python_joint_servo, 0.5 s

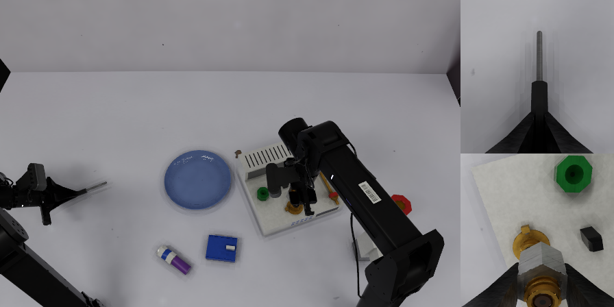R joints 25 103 99 -83 -1 -70, 303 -154 126, 2 5 -100, 100 10 2, 34. L joints 45 122 88 -77 46 118, 322 450 36, 34 -69 -64, -90 -44 -1, 13. Camera -45 -5 877, 52 2 -85, 2 -100 -1
right.servo_j([0.440, 1.801, 1.722, -1.454, -0.024, -1.214])
right.gripper.move(0.034)
left.servo_j([0.783, 2.130, 1.537, -1.337, 0.812, 2.056])
left.gripper.move(0.013)

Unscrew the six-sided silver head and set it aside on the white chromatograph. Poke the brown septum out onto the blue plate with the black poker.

right.servo_j([0.555, 1.986, 1.920, -1.258, -0.431, -1.062])
right.gripper.move(0.022)
left.servo_j([0.702, 1.945, 1.215, -1.202, 0.947, 1.991])
left.gripper.move(0.000)
